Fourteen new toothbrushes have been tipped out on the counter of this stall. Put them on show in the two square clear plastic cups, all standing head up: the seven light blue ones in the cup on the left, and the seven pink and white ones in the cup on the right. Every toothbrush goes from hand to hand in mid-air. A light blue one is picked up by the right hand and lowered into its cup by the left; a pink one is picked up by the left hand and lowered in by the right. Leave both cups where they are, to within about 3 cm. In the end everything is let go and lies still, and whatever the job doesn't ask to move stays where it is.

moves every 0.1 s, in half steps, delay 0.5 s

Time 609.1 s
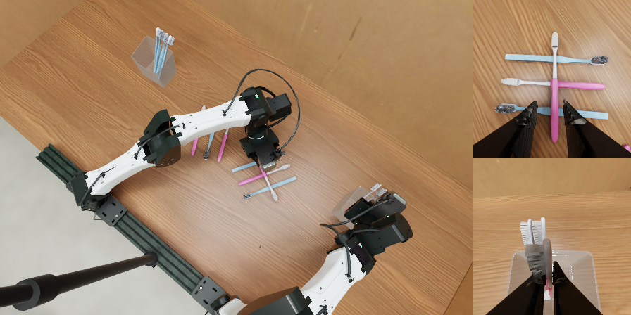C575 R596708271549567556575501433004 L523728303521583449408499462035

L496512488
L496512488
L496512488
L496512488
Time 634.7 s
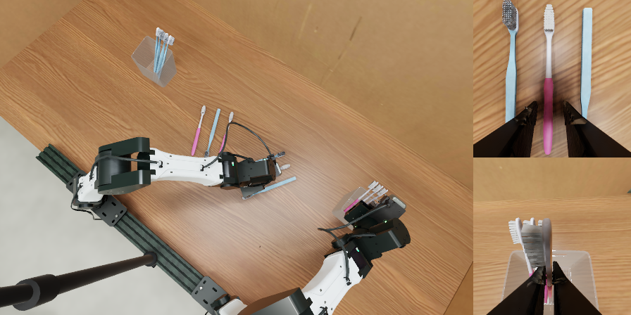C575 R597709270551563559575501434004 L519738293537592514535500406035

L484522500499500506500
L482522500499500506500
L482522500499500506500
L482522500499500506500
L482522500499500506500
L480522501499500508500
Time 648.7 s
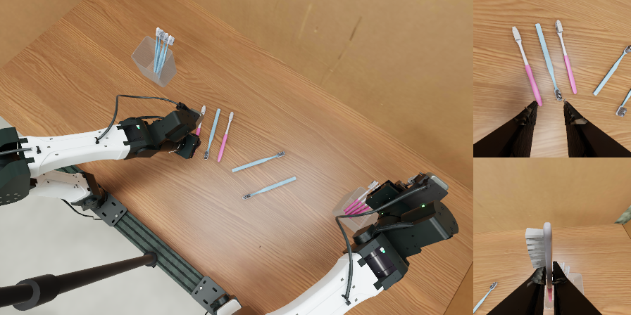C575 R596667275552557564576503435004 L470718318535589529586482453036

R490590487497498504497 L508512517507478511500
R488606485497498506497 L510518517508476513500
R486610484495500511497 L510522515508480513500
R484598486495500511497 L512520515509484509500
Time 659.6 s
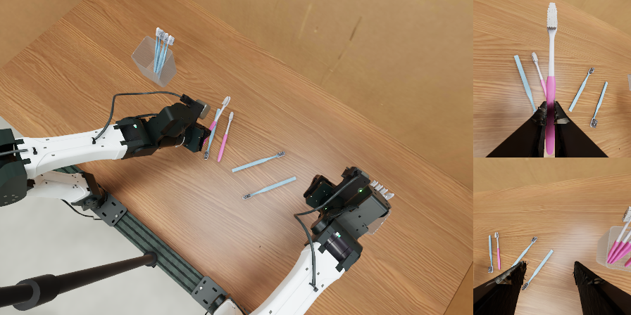C575 R554687283509578562583529452053 L483706321562572532573463442011

R416478549498490531500 L536482453501534480490
R416478549498488531500 L539484455501534480490
R414478549498488531500 L541486456500534482490
R415480547498490531500 L543482456500532482490
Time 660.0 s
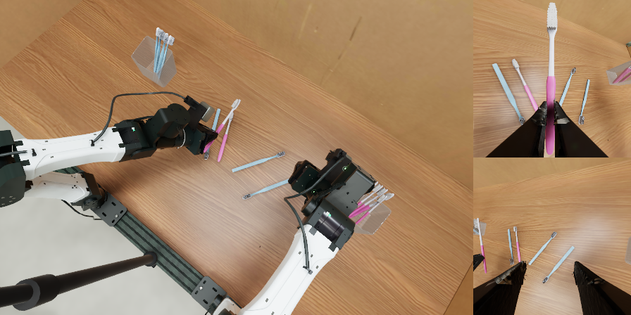C575 R544684290497579561582537456053 L488703318573564526562456434011

R416492551498490531500 L539480457498528482490
R418504555498488531500 L535474457498524482490
R420514555498488531500 L531474462496520484490
R429534545496492529500 L524478467497514492490
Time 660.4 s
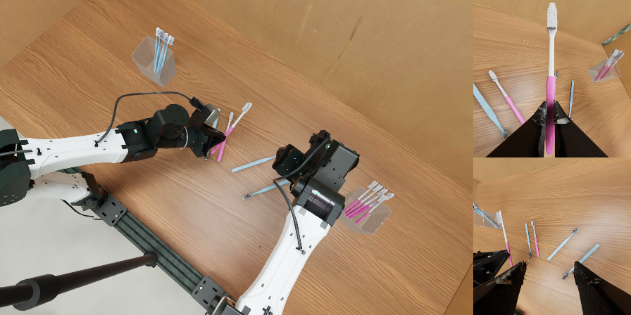C575 R531681299481579558580547462053 L495699314584552516545451426011

R439548540495494525500 L521484471496508497490
R447554531493496521500 L520478479
R452562522490498517500 L518476486
R456564516488500514500 L515474492
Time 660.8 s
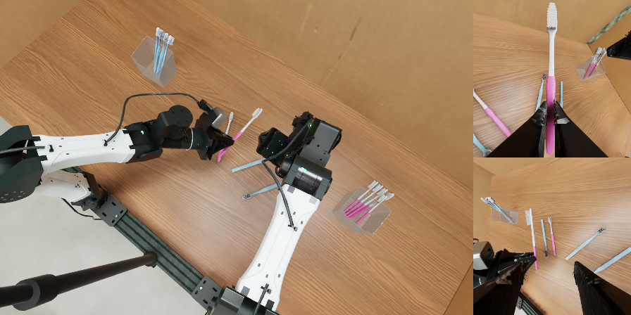C575 R519681308468577555576555466053 L500697310589545508534447422011

R463554509489500511500 L515472494
R470546502489500509500 L515472494
R476542499489502507500 L515472494
R481536494491502507500 L510478497501502496490
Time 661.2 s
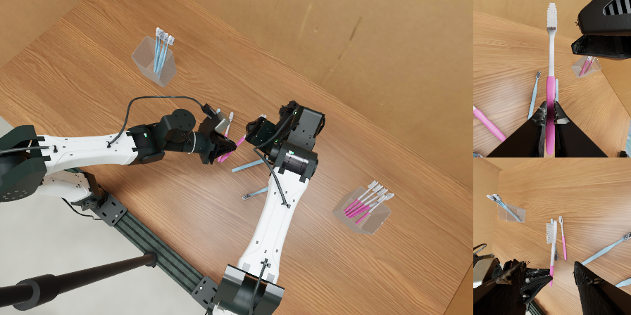C575 R513687316462574555574560469053 L501698308589546505532446422011

R483532490491502507500 L506484497
R486528488491500505500 L502488500502504498490
R491520489493500505500 L502488500
R493514493494500503500 L504488498
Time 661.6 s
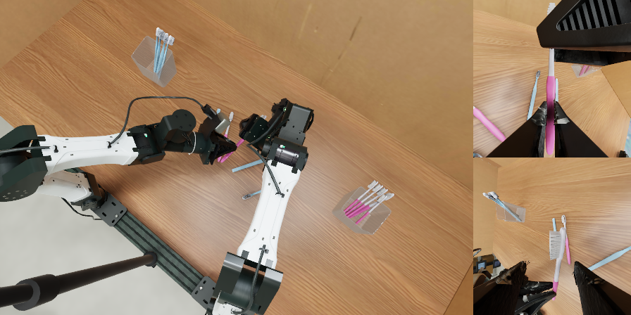C575 R510691319460574555572562469053 L501698307589546504532446422011

R497510494496498502500 L503486496
R501504496498498500500 L503486496
R499504496 L503486496
R499502496 L505486495
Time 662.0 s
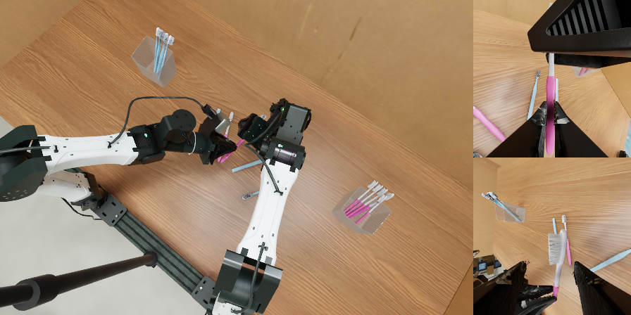C575 R509692319460574554572562468053 L501698307588546504532446422011

R498502496 L505486495
R498502496 L505486495
R498502496 L506486497
R499502496 L505486495
R499502496 L506486497
L506486497
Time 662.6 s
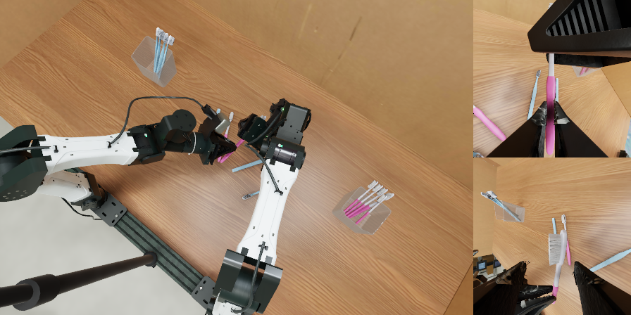C575 R509693319460574554572562469053 L501699307588547504532447422011

L506486497
R498502498 L506486497
L506486497
L506486497
L504486499
L504488499
L502490500
L502490500
L502490500
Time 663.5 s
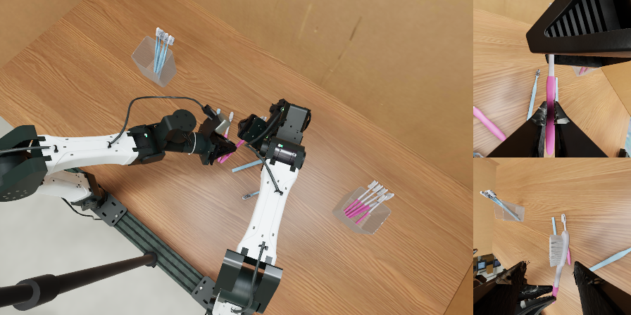C575 R509693319460574554572561469053 L501699307588547503531447421011

L502490500
L502490502
L502490502
L502490500
L502490502
L502490502
L502490502
L502490502
R498500500500500500460 L502490502
R500500500500500500460 L502492502
R500500500500500500468 L502494500
R496498501500500502486
R490496501
R488496502
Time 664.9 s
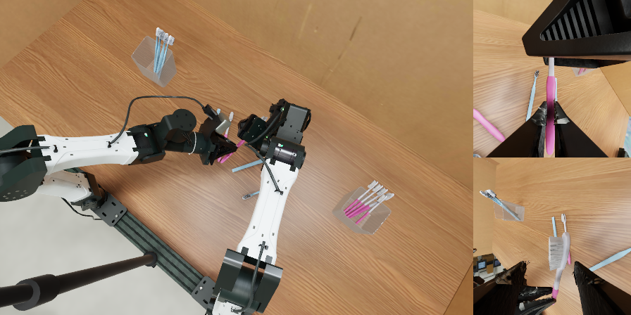C575 R509693319460574553572562469043 L502698307589546503530446421011

R488496502
R488496502
R488498502 L498498500502500500526
R488496502 L496498501502500500526
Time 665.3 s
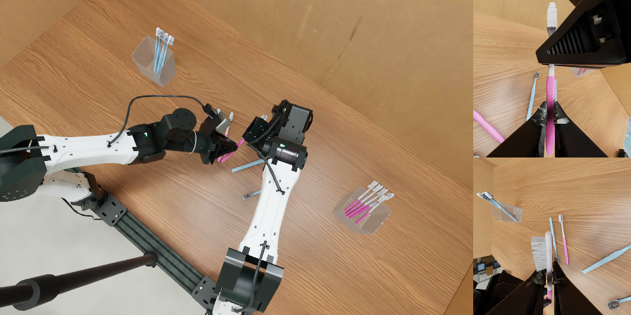C575 R510694319461575553572561467005 L502697307589546503530447421011

R490498501 L494494501502500500518
R494498501 L490494499
R506488499 L478486499
R518478496502498502496 L467478498
R541464491503502494496 L464482501500496502500
R563456486506508485496 L462496501497490508500
